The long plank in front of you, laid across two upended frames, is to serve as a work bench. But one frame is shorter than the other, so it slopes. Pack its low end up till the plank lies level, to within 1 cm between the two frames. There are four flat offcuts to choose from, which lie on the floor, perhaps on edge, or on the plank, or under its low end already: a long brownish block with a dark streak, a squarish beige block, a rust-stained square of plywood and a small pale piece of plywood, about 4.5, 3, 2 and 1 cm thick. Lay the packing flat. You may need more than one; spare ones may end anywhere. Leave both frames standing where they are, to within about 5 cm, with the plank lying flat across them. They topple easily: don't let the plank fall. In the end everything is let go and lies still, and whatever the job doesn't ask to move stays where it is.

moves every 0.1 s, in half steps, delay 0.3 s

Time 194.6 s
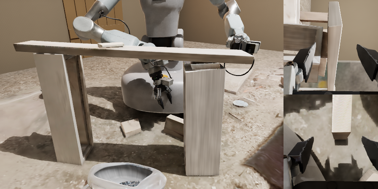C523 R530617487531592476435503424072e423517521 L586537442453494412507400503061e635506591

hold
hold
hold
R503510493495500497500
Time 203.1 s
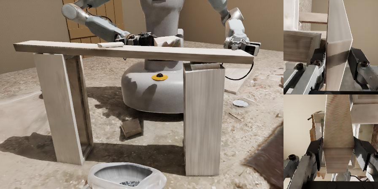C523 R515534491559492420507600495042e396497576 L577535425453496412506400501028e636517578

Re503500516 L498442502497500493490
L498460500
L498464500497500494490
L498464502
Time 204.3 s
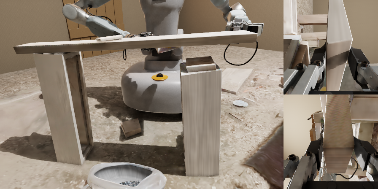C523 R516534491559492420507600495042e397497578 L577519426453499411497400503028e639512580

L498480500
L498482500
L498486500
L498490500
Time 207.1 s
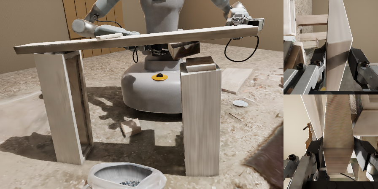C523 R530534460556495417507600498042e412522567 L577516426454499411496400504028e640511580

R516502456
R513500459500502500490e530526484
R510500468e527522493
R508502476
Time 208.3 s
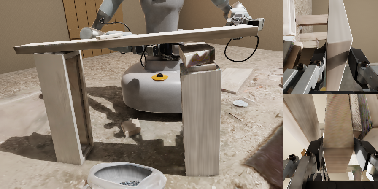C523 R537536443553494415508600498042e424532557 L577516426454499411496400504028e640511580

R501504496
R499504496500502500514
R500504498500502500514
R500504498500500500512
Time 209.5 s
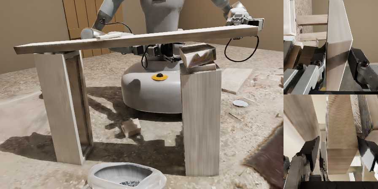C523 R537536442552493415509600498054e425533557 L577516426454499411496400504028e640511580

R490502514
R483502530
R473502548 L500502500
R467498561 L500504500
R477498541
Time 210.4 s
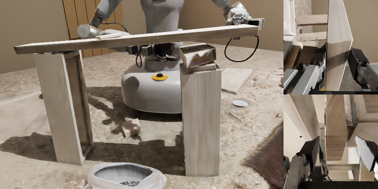C523 R530537453552494415509600498056e417527566 L577516426453498411496400504028e640511580

R477492537500500500509 L503522493
R480492532500500500507 L501524494
R486494523 L499518494500500502490
R489494518 L501520494
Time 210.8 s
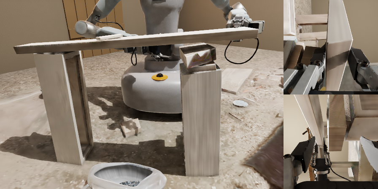C523 R524537463553494415508600498073e412521575 L577519425453498412498400504028e640512579

R491496516 L501520494500502502490
R492496514 L501520496
R495498507 L502518498
R498496502 L500516498502500502490
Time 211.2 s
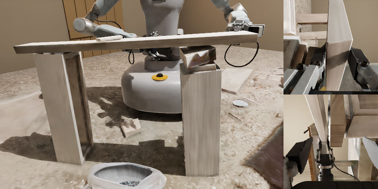C523 R521536467553494415509600498075e410518578 L577521424452497412499400504028e640513577

L500516498
L502516498
L502514498
L500514498
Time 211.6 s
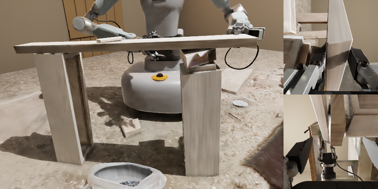C523 R521536468553494415508600498075e409517579 L577523424452497412500400503028e640513577

L500512500
L502512500
L502510500
L500510500
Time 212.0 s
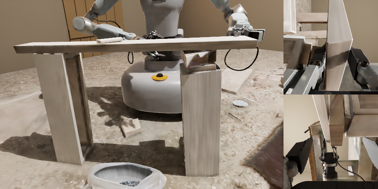C523 R521536468553494415509600498075e409517579 L577525424452497412501400503028e639514576

L500508500
L500508500
L500508500
L500508500
L502508500
L502506500
L500506500
L500506500
L500506500
L500504500
L500504500
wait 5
L502502500500500502531
L502502500500500502531
L500500500500500502525
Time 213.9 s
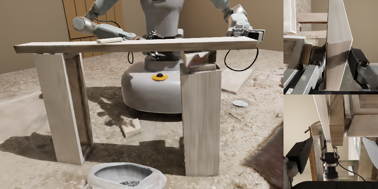C523 R521536468553494415509600498075e409517579 L577525424452497412501400504028e639514576

L498490500498500500509
L498492500
L500494500
L502496500
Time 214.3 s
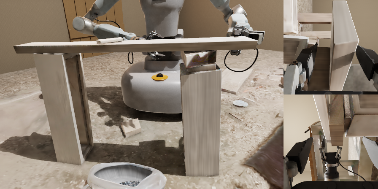C523 R521536468553494415509600498075e409517579 L577526424452498412501400502057e639514576

hold
L512498520
L522500539
L529506556
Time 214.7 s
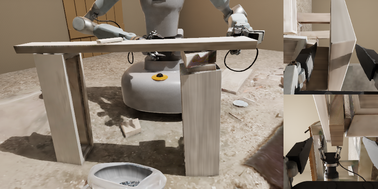C523 R521536468553494415509600498075e409517579 L577526424452497412501400503058e639513578

L532506561
L529506554
L525504544500500500522
L519502537500500500522
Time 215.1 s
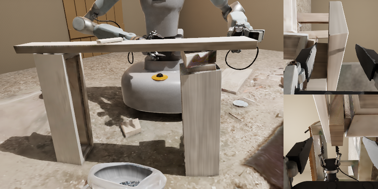C523 R521536468553494415509600498075e409517579 L582526433452496412501400504058e638508585

L516504530502500500517
L513502524502500500506
L510502520
L507502515
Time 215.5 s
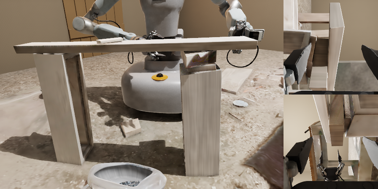C523 R521536468553494415509600498075e409517579 L587526441452496412501400503079e636502593

L505502513
L505500513
L507502513
L507502513e509482502
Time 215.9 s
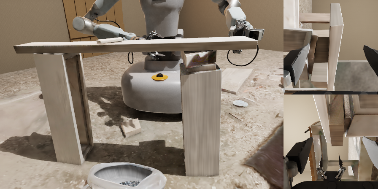C523 R521536468553494415509600498075e409517579 L588526444453497412501400503080e636499596

L506502511e510480500
L503504506
hold
hold
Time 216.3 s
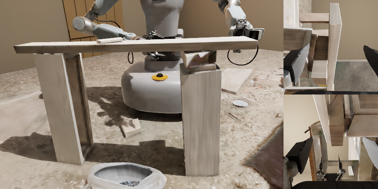C523 R521536468553494415509600498075e409517579 L589526446452497412501400503080e636497597

hold
hold
hold
hold
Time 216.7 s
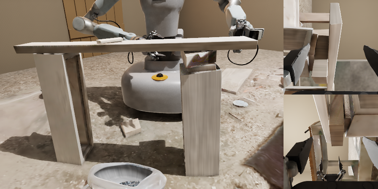C523 R521536468553494415509600498075e409517579 L590526446452497412501400503080e636496597

hold
hold
hold
hold
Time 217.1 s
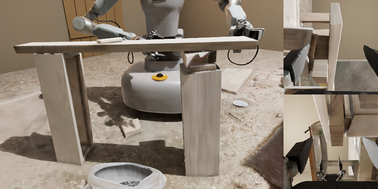C523 R521536468553494415509600498075e409517579 L590526446452497412501400503080e636496597

hold
hold
hold
hold
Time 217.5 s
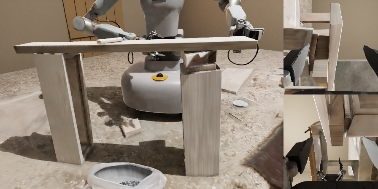C523 R521536468553494415509600498075e409517579 L590526446452497412501400503080e637495597

done
